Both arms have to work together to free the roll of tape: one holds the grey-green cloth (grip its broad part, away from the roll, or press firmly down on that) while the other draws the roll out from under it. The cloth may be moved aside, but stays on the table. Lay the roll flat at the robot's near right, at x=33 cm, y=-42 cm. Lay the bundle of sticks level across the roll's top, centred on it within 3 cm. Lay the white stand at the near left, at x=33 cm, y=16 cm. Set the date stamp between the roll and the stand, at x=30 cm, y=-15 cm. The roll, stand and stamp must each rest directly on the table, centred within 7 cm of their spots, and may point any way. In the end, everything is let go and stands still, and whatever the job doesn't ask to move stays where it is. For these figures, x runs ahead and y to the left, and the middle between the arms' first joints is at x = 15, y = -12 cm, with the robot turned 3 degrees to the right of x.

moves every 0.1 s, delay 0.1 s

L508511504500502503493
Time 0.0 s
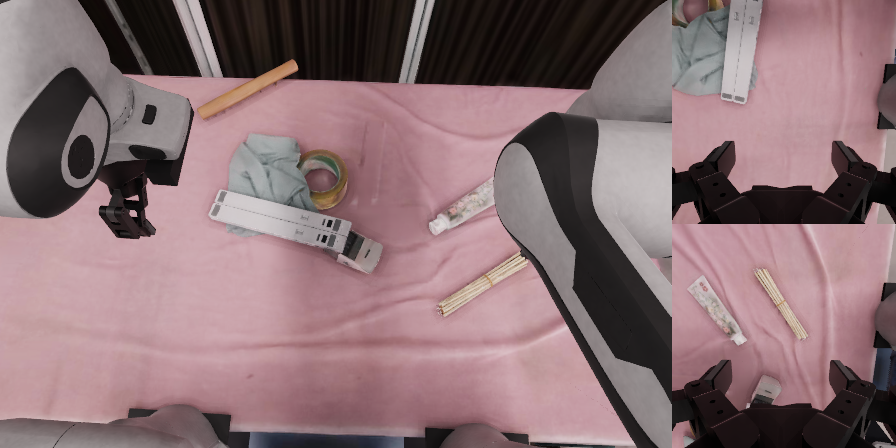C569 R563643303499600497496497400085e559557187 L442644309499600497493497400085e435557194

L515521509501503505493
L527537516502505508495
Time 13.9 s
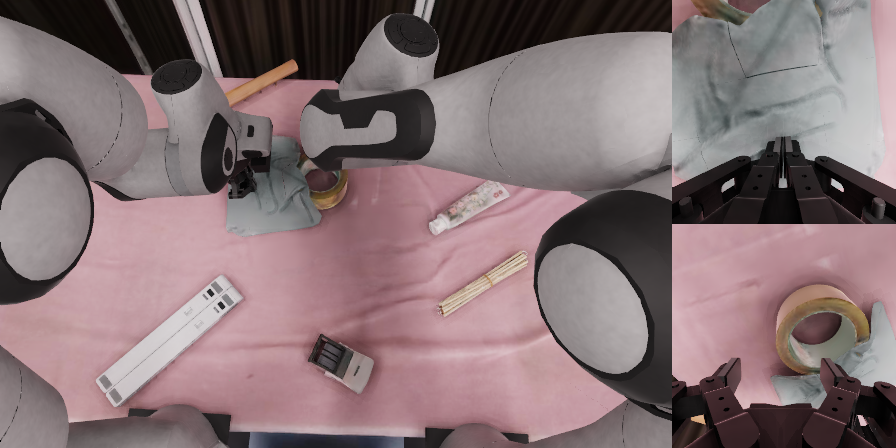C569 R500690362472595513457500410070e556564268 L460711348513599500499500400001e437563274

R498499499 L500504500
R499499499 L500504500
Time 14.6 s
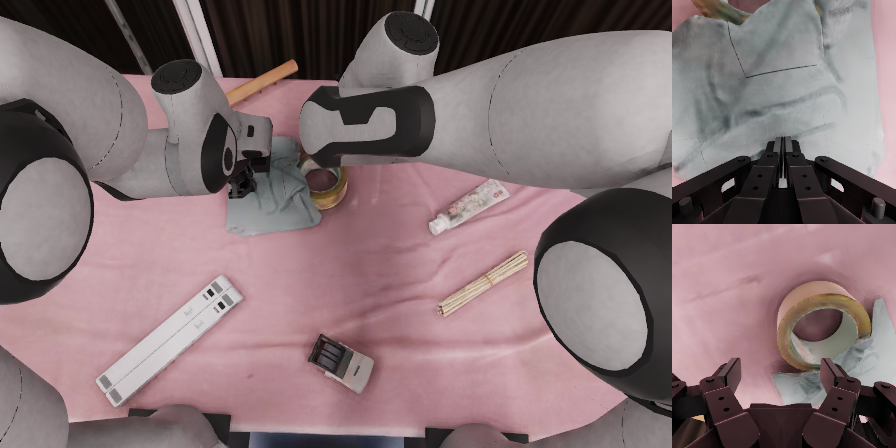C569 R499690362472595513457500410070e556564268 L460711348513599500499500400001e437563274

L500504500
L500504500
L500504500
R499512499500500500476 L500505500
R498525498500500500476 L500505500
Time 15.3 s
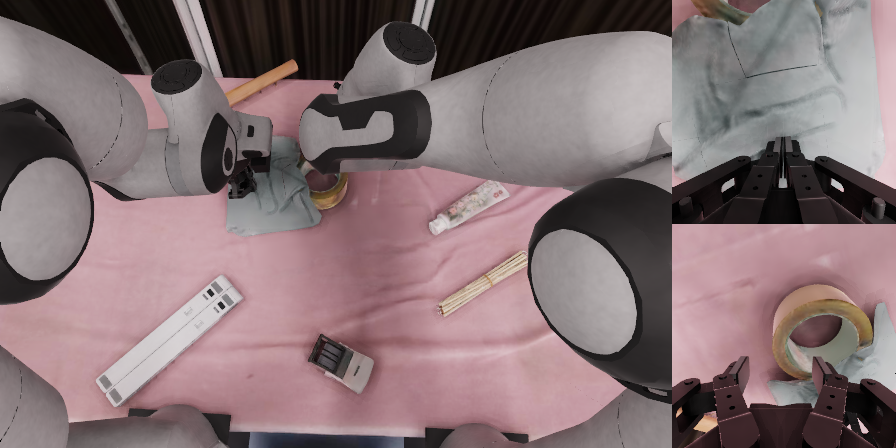C569 R499696361472595512457499410051e555566271 L460711348513599500499500400001e437563274

R500528502 L500506500
R500521503 L500506500
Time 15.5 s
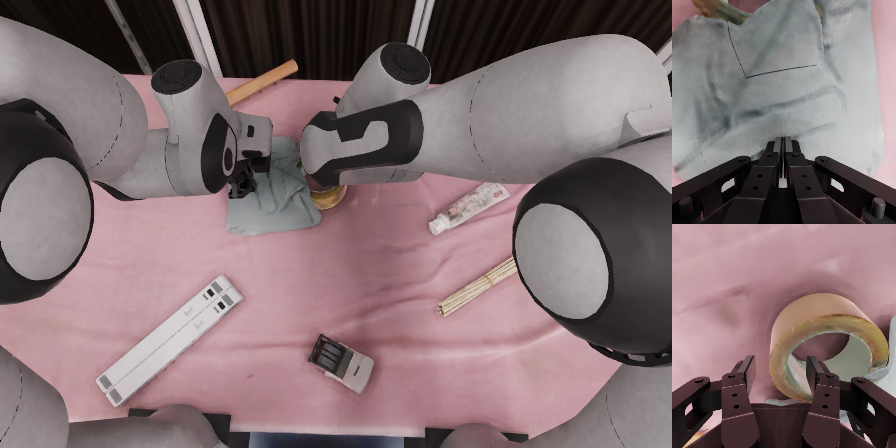C569 R499705360471595512457499410046e555570276 L460711348513599500499500400001e437563274

R499509503 L500506500
R499503501 L500506500
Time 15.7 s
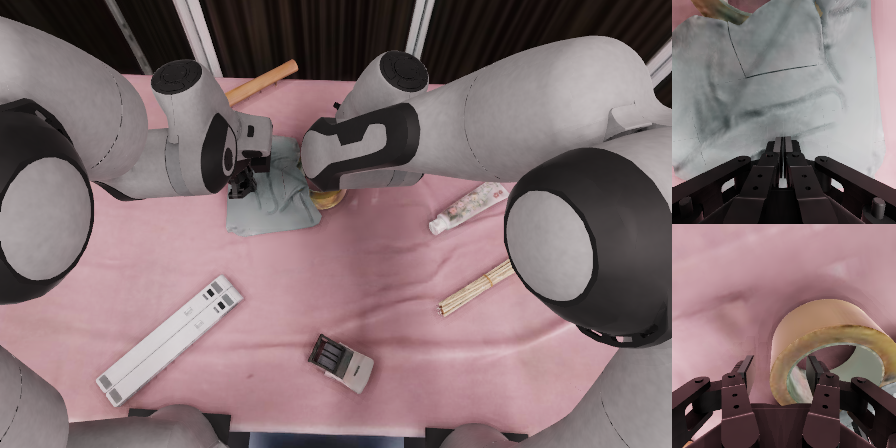C569 R499707361471595512457499410046e555572278 L460711348513599500499500400001e437563274

L500506500
L500506500
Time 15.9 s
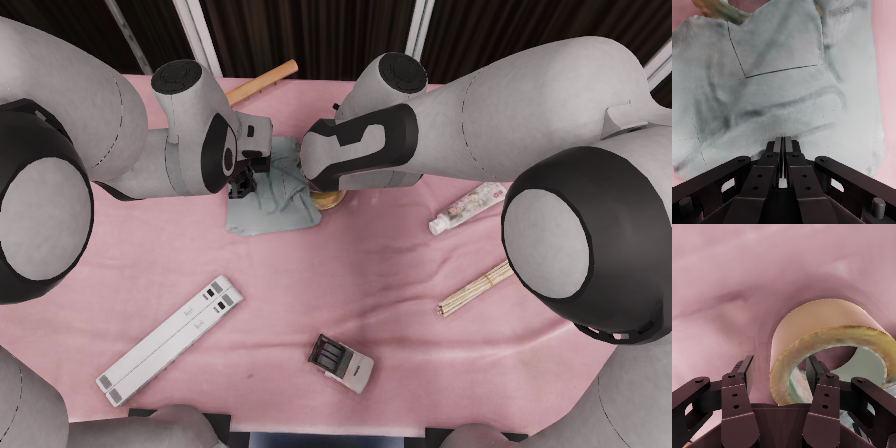C569 R499707361471595513457499410046e555572278 L460711348513599500499500400001e437563274

L500506500
L500506500
L500506500
L500506500
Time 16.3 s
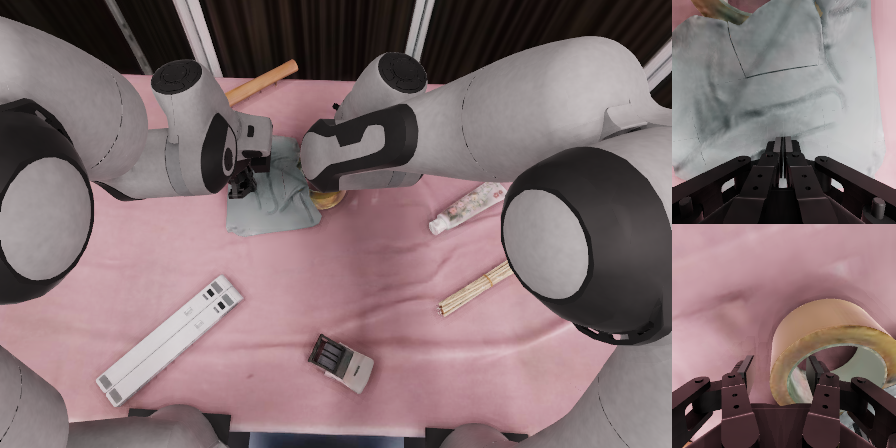C569 R499707361472595513457499410046e555572278 L460711348513599500499500400001e437563274

L500506500
L500506500
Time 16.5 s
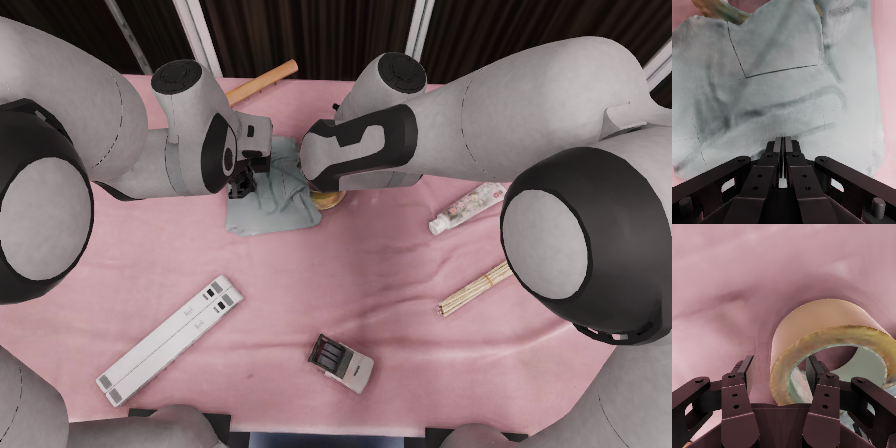C569 R499707361472595513457499410046e555572278 L460711348513599500499500400001e437563274

R500500500500500500460 L500506500
R500500500500500500460 L500506500
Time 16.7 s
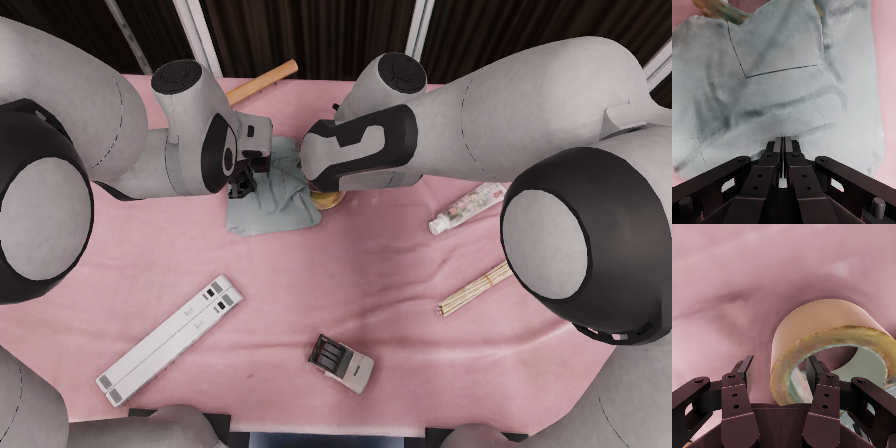C569 R499707361472595513457499410042e555572278 L460711348513599500499500400001e437563274

R500500501500500500460 L500506500
R500500501500500500468 L500506500
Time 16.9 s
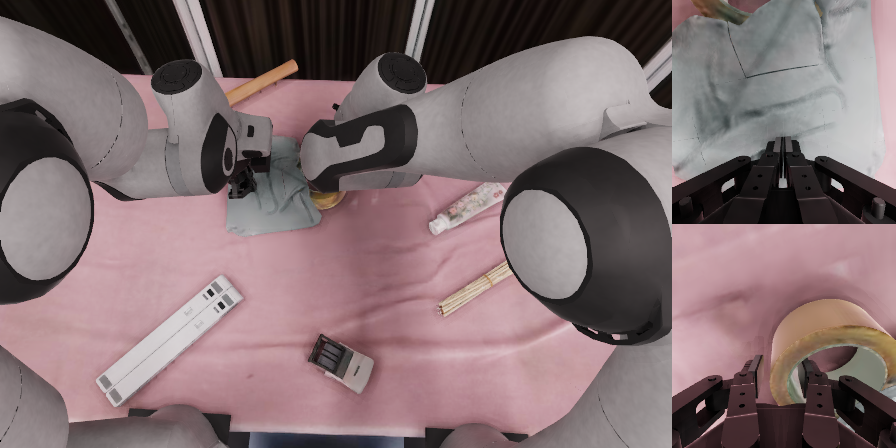C569 R499707361472595513457499410022e555572278 L460711348513599500499500400001e437563274

R500500500500500500478 L500506500
R500500500500500500481 L500506500
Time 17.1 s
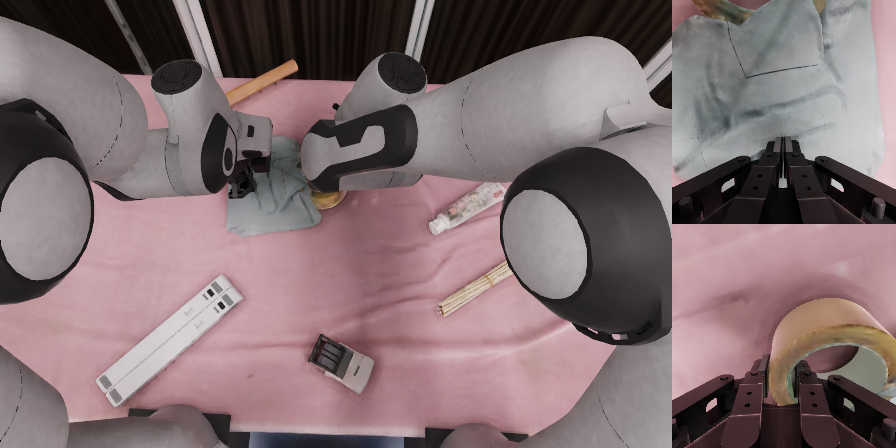C569 R499707361472595513457500410019e555572278 L460711348513599500499500400001e437563274

R504496502500500500481 L500506500
R508491503500500500481 L500506500
R518491506 L500506500
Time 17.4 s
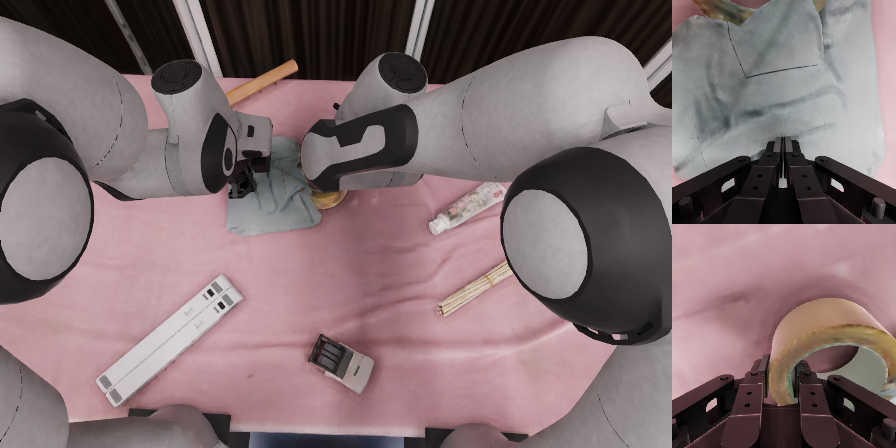C569 R500706362472595513457500410019e555572278 L460711348513599500499500400001e437563274

R525494507 L500506500
R528496508 L500506500
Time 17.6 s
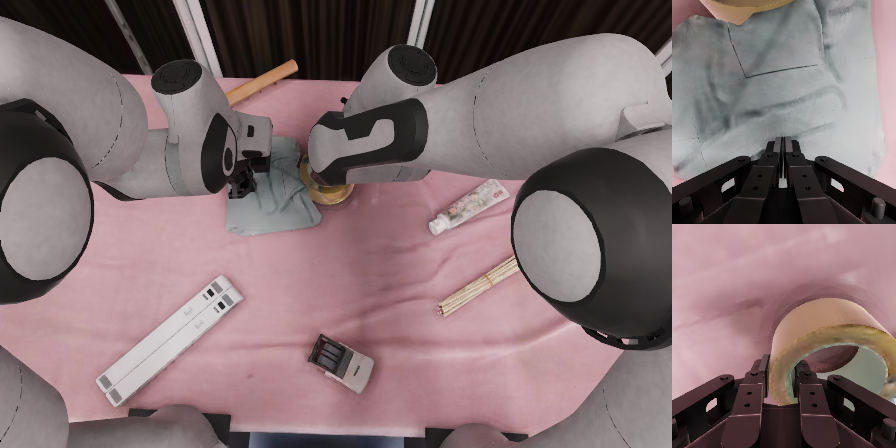C569 R504705363472595513457500410019e557571277 L460711348513599500499500400001e437563274

R526494509 L500506500
R515480506 L500506500
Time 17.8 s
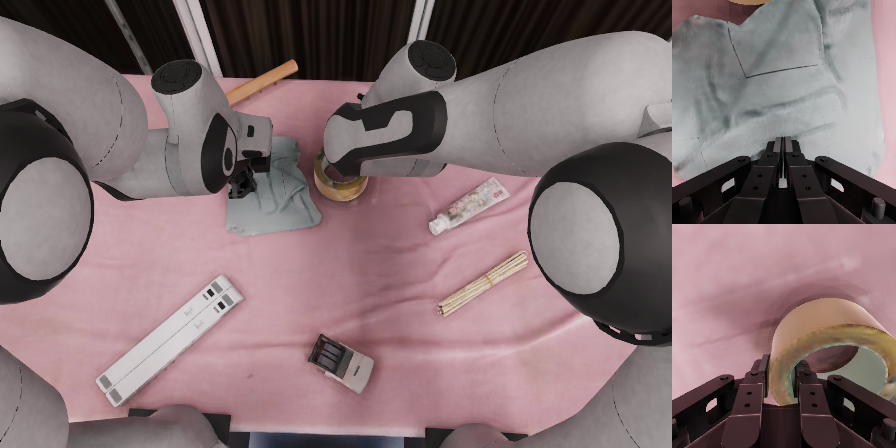C569 R510705365472595513457500410019e560571277 L460711348513599500499500400001e437563274

R508469503 L500506500
R502469499 L500506500
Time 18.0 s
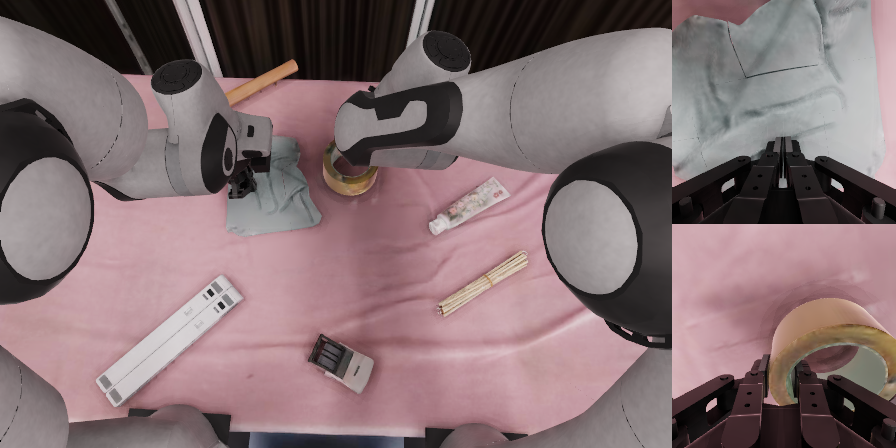C569 R514700367472595513457500410019e561569275 L460711348513599500499500400001e437563274

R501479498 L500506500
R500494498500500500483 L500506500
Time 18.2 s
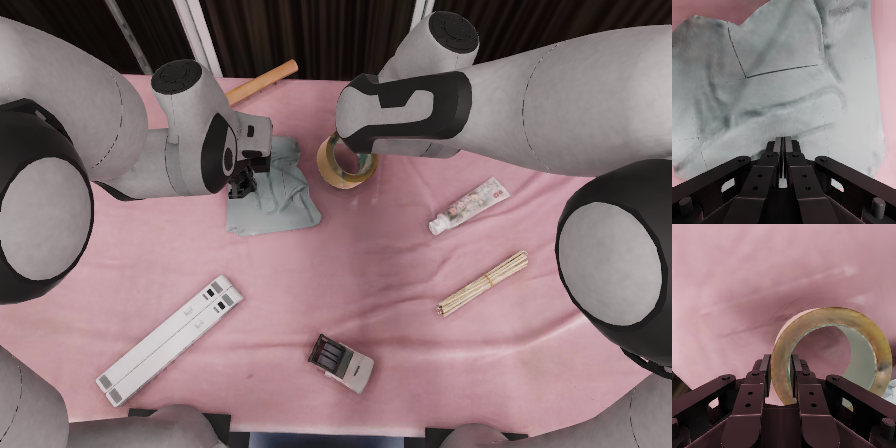C569 R514694367472595513457500410013e561566271 L460711348513599500499501400001e437563274

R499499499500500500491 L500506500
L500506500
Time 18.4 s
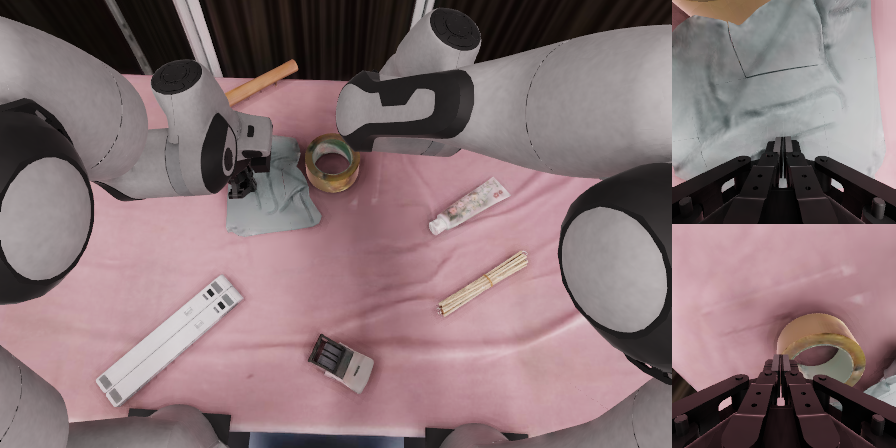C569 R514693367472595513457500410001e561565271 L460711348513599500499501400001e437563274

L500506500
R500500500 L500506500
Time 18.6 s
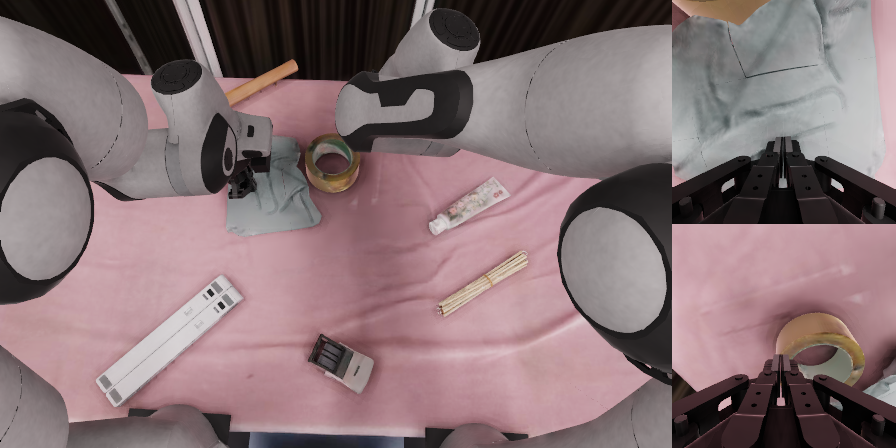C569 R514693367472595513457500410001e561565271 L460711348513599500499501400001e437563274

L500506500
L500506500
L500506500
L500506500
R494501503500500500540 L500506500
R487502505500500500540 L500506500
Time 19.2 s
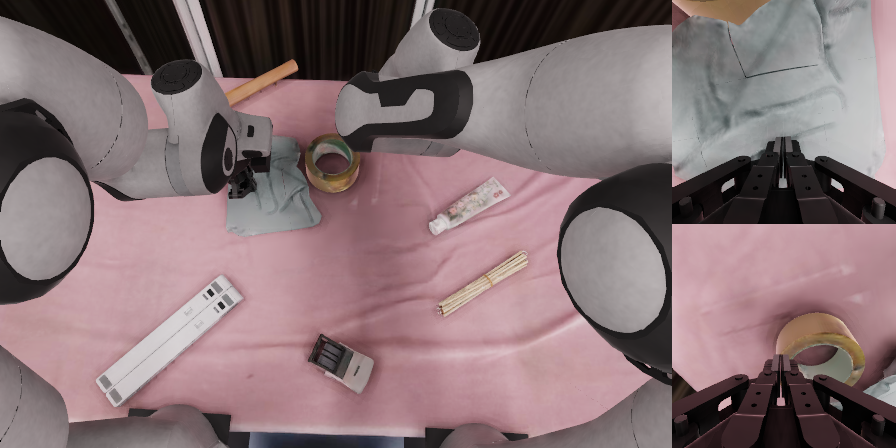C569 R514693367472595513457500410003e561566271 L460711348513599500499501400001e437563274

R482504508500500500540 L500506500
R483506508500500500531 L500506500
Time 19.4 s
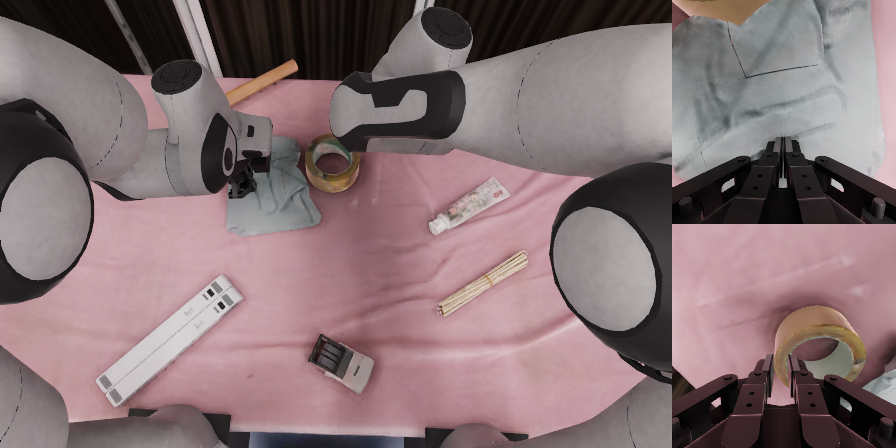C569 R509694368472595513457500410024e559567272 L460711348513599500499501400001e437563274

R488513508500500500522 L500506500
R490519506500500500513 L500506500
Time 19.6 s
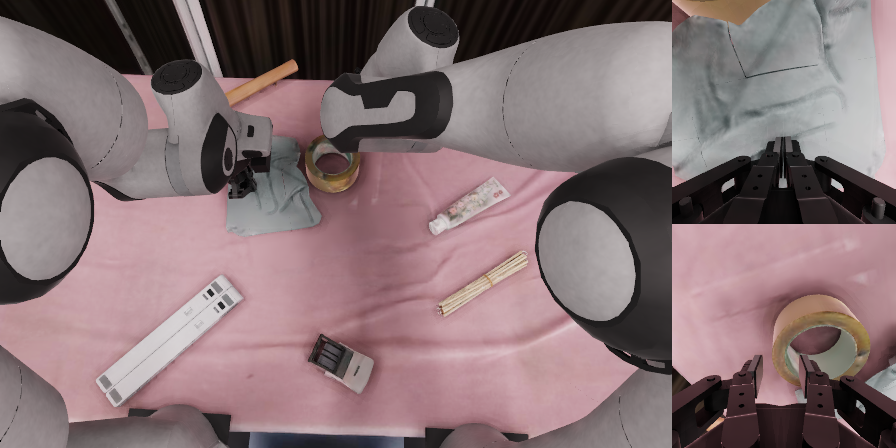C569 R507695369472595513457500410038e558568274 L460711348513599500499501400001e437563274

R494527504 L500506500
R498528503 L500506500
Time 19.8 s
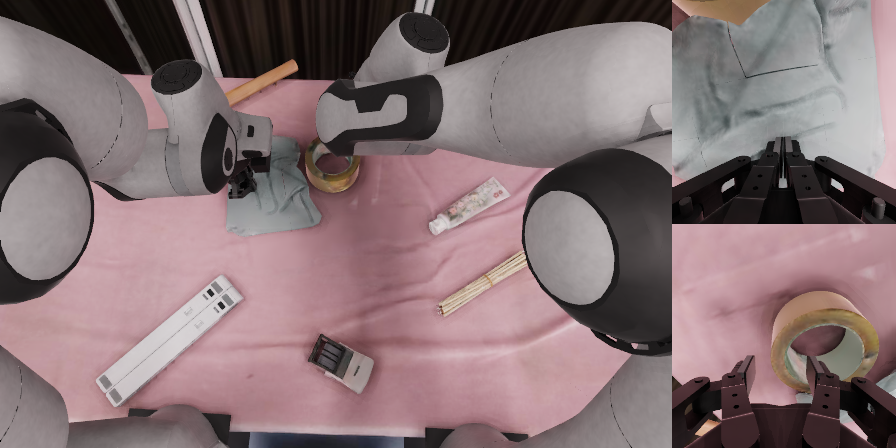C569 R505699369472595513457500410046e557571277 L460711348513599500499501400001e437563274

R501523502 L500506500
R500517502 L500506500
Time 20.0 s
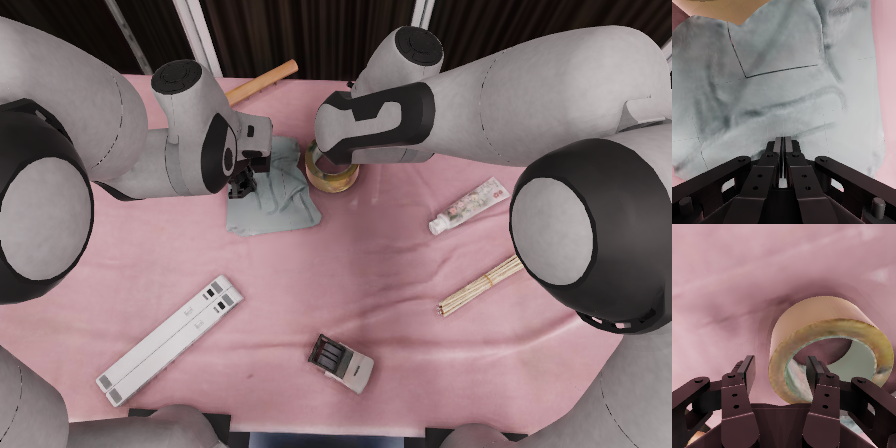C569 R505706370473595513457500410046e557574280 L460711348513599500499501400001e437563274

R499508502 L500506500
R499503501 L500506500
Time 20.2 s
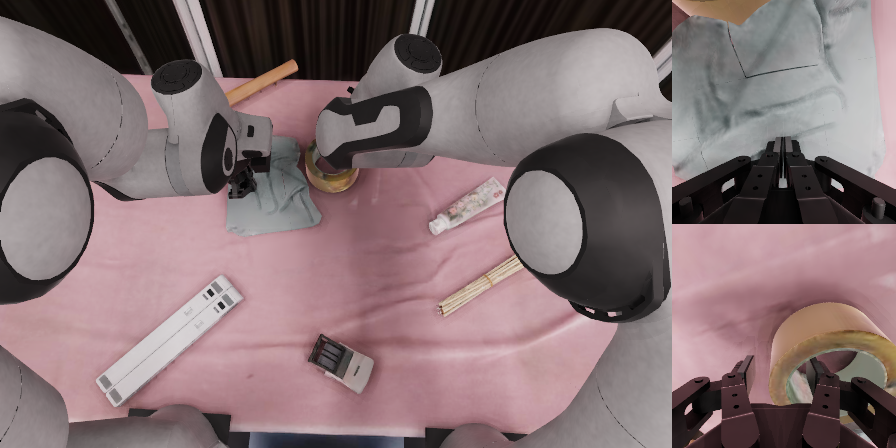C569 R505708370473595513457500410046e557575281 L460711348513599500499501400001e437563274

L500506500
L500506500
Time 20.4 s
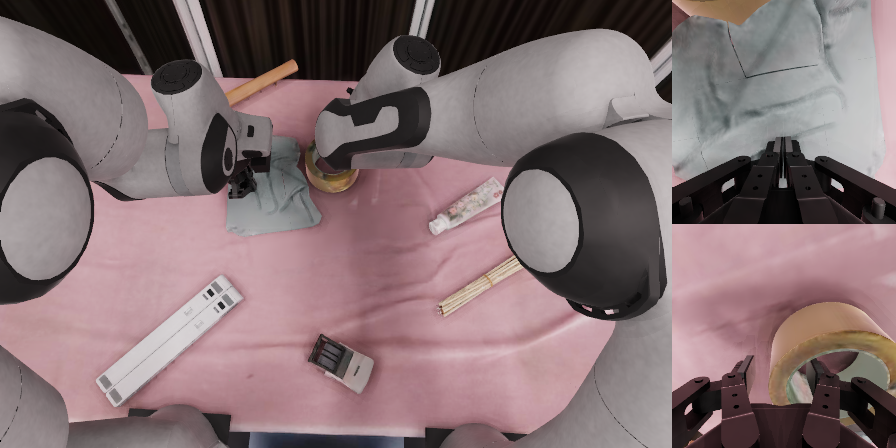C569 R505708370473595513457500410046e557576282 L460711348513599500499501400001e437563274

L500506500
L500506500
L500506500
L500506500
R500500501499500501460 L500506500
R500500500499500501460 L500506500
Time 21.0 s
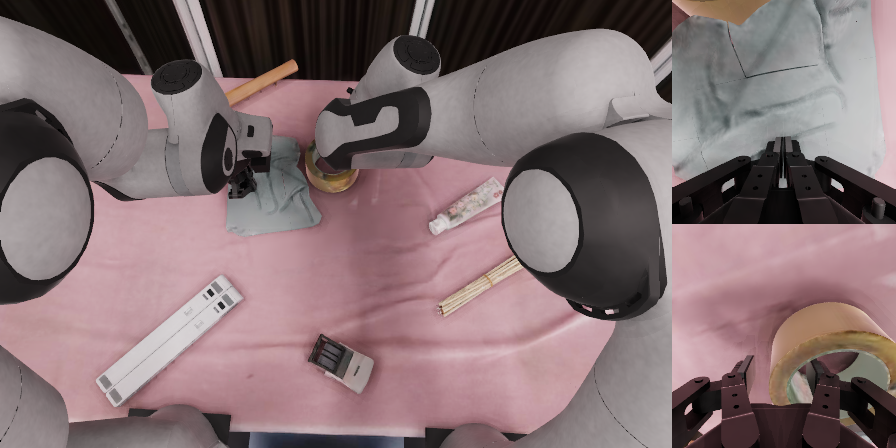C569 R505708370472595513457500410044e557576282 L460711348513599500499501400001e437563274

R499500501500500501460 L500506500
R499500500500500500468 L500506500
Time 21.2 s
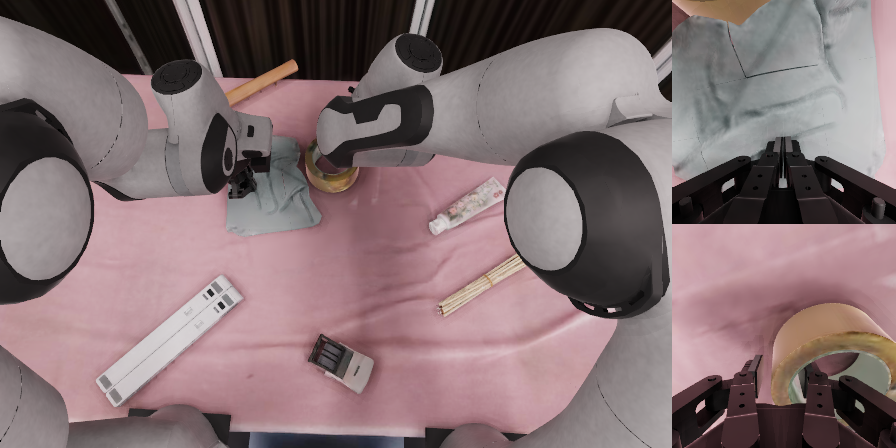C569 R505708370472595513457500410027e557576282 L460711348513599500499501400001e437563274

R499500500500500500478 L500506500
R500500499500500500481 L500506500
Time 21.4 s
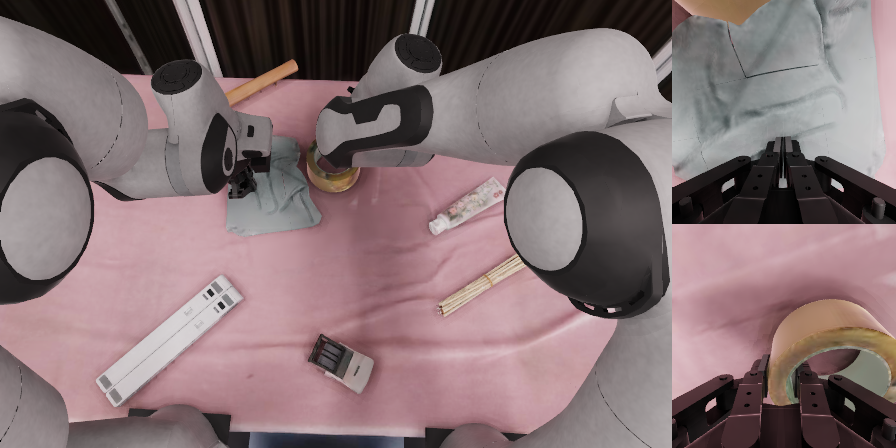C569 R505708370472595513457500410019e557576282 L460711348513599500499501400001e437563274

R507495498500500500481 L500506500
R513491497500500500481 L500506500
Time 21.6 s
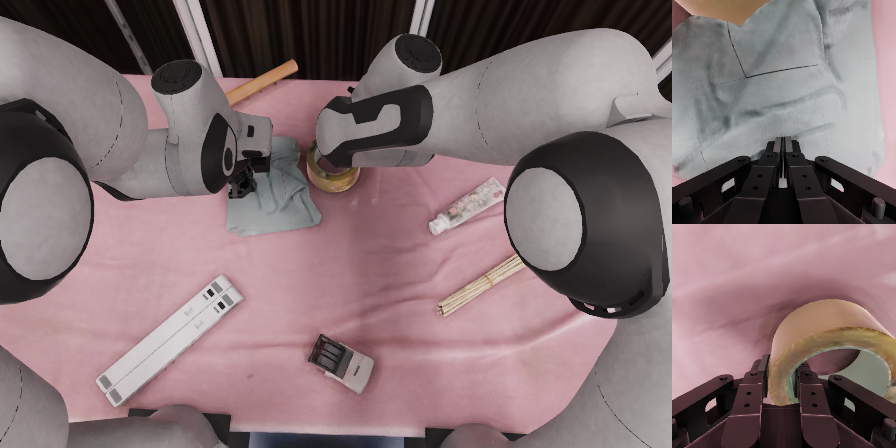C569 R505708370472595513457500410019e558575282 L460711348513599500499501400001e437563274

R526488495 L500506500
R533489493 L500506500
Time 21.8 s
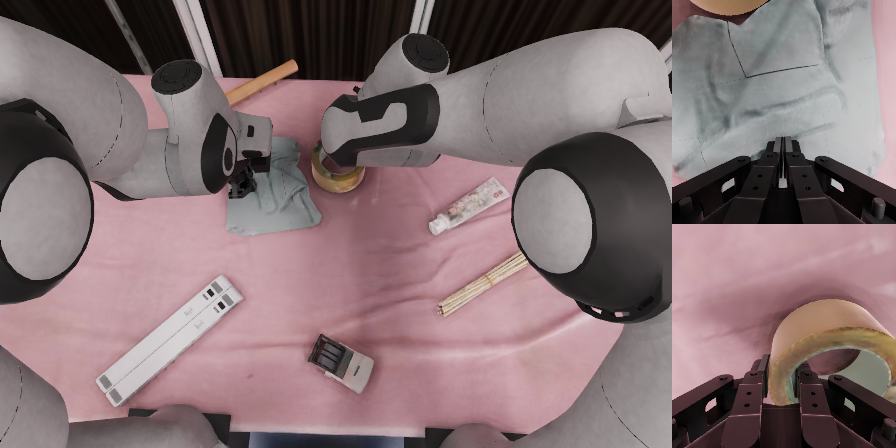C569 R509707370472595513457500410019e559574280 L460711348513599500499501400001e437563274

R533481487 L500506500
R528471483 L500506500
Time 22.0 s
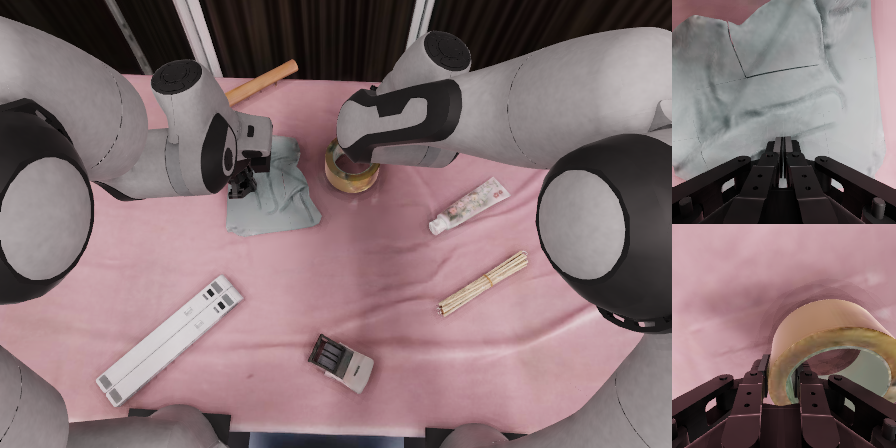C569 R518704367472595513457500410019e563570276 L460711348513599500499501400001e437563274

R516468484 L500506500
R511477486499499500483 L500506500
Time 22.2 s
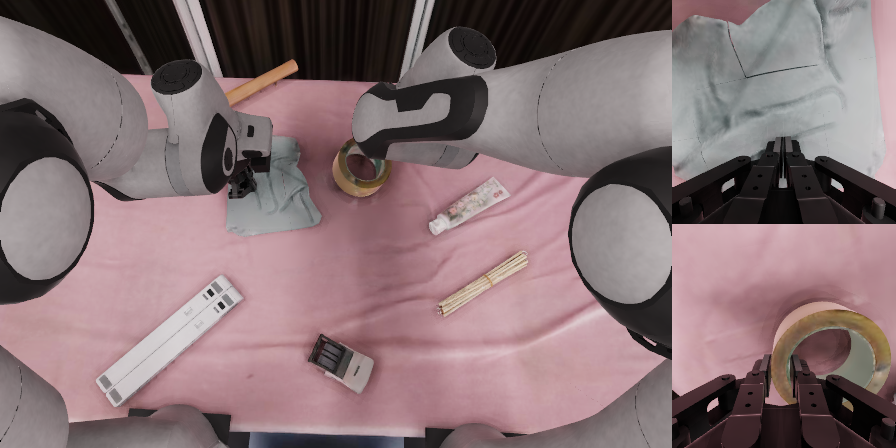C569 R522696364472595513457500410011e564566271 L460711348513599500499501400001e437563274

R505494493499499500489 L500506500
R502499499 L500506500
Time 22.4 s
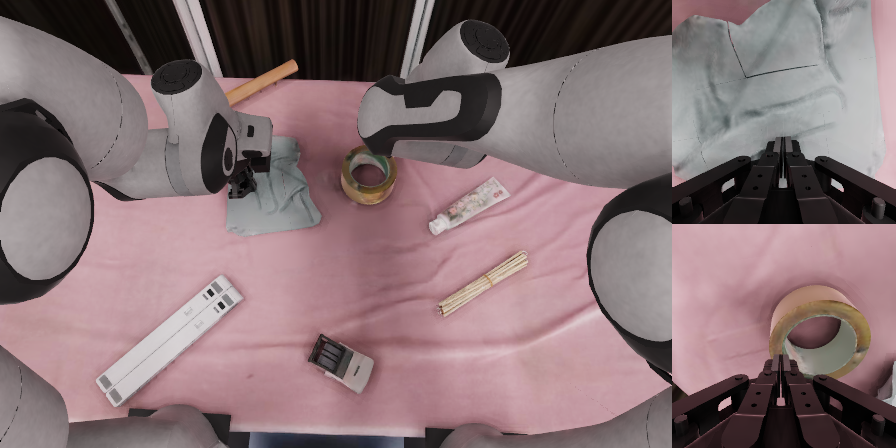C569 R524694362472595512457499410001e564564268 L460711348513599500499501400001e437563274

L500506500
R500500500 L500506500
